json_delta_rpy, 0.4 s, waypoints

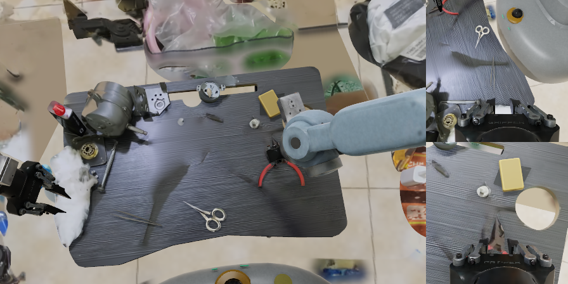R 395 -147 13, 17 3 -98, 20 -98 0, 33. L 314 286 161, -16 -40 -90, -93 37 0, 25. Camera 117 35 1126, 28 -3 -96, -12 -99 0

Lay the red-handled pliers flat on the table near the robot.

{"right": {"position": {"x": 1.1, "y": 0.8, "z": 3.6}, "rotation": {"roll": 0.0, "pitch": -0.1, "yaw": 0.0}, "grip": 0.11}, "left": {"position": {"x": -0.1, "y": 0.0, "z": -0.1}, "rotation": {"roll": 0.0, "pitch": 0.0, "yaw": -0.1}, "grip": 0.25}}
